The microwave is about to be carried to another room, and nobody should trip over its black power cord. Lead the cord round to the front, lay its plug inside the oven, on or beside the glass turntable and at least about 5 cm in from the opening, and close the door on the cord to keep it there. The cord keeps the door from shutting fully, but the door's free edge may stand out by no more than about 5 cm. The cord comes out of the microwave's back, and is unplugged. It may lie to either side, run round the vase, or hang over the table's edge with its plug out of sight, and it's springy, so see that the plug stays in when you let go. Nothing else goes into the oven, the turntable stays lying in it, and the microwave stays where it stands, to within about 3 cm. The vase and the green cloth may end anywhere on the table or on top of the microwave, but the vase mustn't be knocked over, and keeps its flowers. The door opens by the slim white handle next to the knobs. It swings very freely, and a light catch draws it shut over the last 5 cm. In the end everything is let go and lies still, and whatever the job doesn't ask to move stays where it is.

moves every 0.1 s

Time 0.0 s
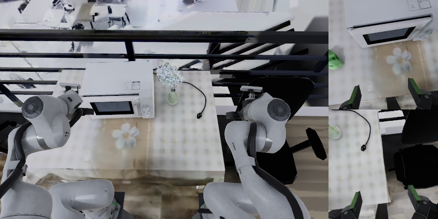C557 R592699371503588547600498498088e573653222 L406696375502587550600498499088e423653225

R498502503499501502500 L504502503
R496503506499503503500 L507505506
R491507514497505506500 L516511514
R488509519496507508500 L522515519499499500500
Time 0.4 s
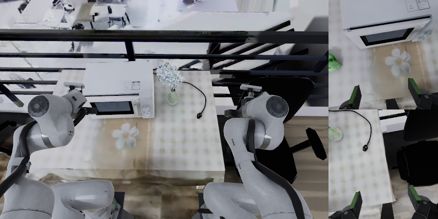C557 R591700373501589545600503494088e573651224 L409698377502587550600498499088e423652226

R486511522495508510500 L526517522
R487510522495509510500 L525516522
R488509518496507509500 L522513519500499500500
R487509519496507508500 L523514519
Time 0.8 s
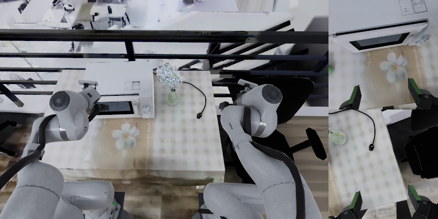C557 R585706381492592538596517480088e575640238 L420706387501587548600499500088e422643236

R487510520496508509500 L524515521499499500500
R487509520496508509500 L522515520
R488509520496508509500 L522514520499499500500
R487509520496508509500 L523513520
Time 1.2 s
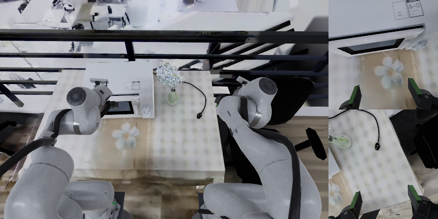C557 R580710389485593534590527467088e576634249 L429712394500588547600499501088e423636247

R487510519496507509500 L524514519500499500500
R488510520496507509500 L523515520499498500500
R488510520496508510500 L523515520
R488509520496507509500 L522513520
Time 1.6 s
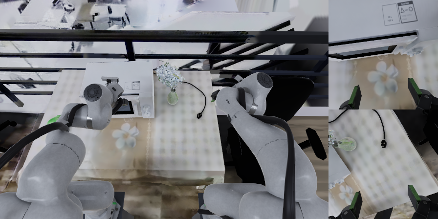C557 R575713395477592531583535456088e577630259 L438717401500589546600499502088e425632258

R487511521496508509500 L521515520
R486510522495509510500 L521516520500499501500
R488509519496507509500 L518514517
R487510522496508510500 L517516515500499501460
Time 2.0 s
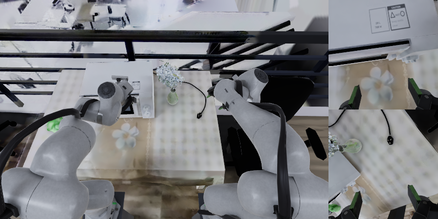C557 R570718404468591527572542445088e578628271 L447724409499589546600500503088e428628271

R484512525495511512500 L516519513501499501460
R488509518497506508500 L512514509501499500460
R489510520496506508500 L508515507501500500460
R486509521495510511500 L505516504502500500463
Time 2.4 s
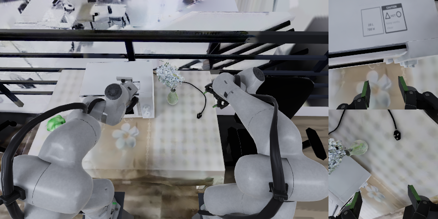C557 R564722412458587526556548432088e578627283 L452731413498588547600500503052e430628279

R481515529494511514500 L512525504502500500473
R481518532494512513500 L511526505502500500482
R489508519497507508500 L504512504501500500491
R489506517497506508500 L504509502501500500500
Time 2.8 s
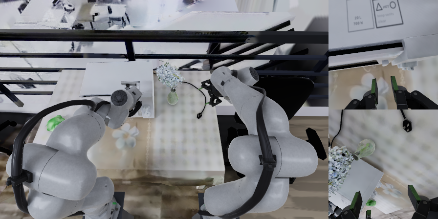C557 R557728422448582526538549422088e577628297 L456739414499587549600500503029e431628286

R486509521495510512500 L505511502502500500500
R482517530493511514500 L506513502
R482519532493511513500 L504511502
R481513530494512513500 L500503502
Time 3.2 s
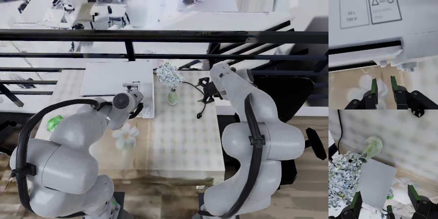C557 R550734433438574528515546412088e575632309 L457743414499587550600500503029e431628290

R482512528495512514500
R489509517497506508500
R489509518497506508500
R486508521495510511500
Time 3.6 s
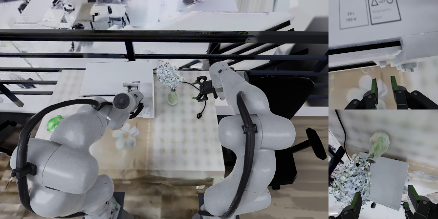C557 R546737439433567531500542409088e574635317 L457743415499587550600500503029e431628290

R482517524494512514500
R484522522493512513500
R486518518494512513500
R487517514495511514500
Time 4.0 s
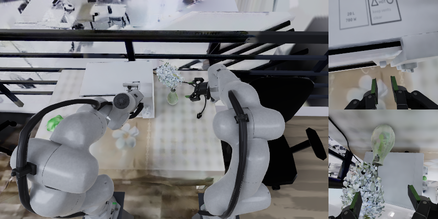C557 R538746448426556538474528408088e573641328 L457743415499587550600500503029e431628290

R487521511495511514500
R488521511495512514500
R492511508497507507500
R493509507497506506500
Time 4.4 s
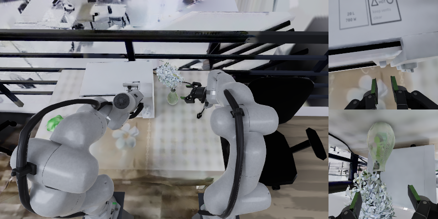C557 R533753452424547545458516411088e572645334 L457743415499587550600500503029e431628290

R494509508496507508500
R492515506497507508500
R495511504499504504500
R497503505499503504500
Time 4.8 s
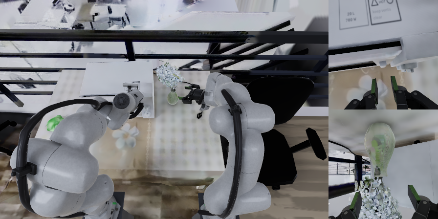C557 R531757453424542549450509414088e572648337 L457743415499587550600500503029e431628290

R497503504498504504500
R496508503498504504500
R496508504498503504500
R497505504499503503500
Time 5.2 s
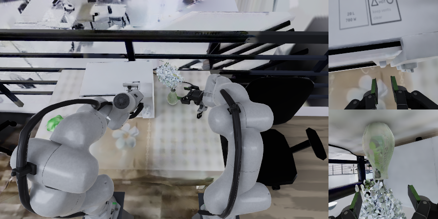C557 R529759455424540551445503416088e572650339 L457743415499587550600500503029e431628290

R498505504499503503500
R497506503499503503500
R498504502499502502500
R499501502
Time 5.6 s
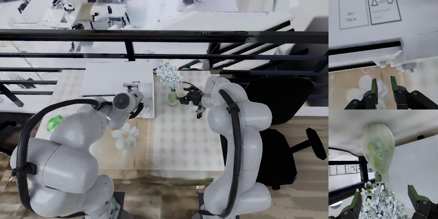C557 R528761455424538553443500418088e572651340 L457743415499587550600500503029e431628290

hold
hold
hold
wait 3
R498502502500500500481 L501503502
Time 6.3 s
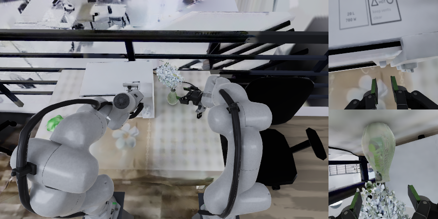C557 R528761456424538553443500418086e571651340 L457743415499587550600500503029e431628291

R495503503500500500481 L501507504
R489507509500500500484 L502514509
R485509513500500500493 L501519513500499500500
R482511515 L502522516
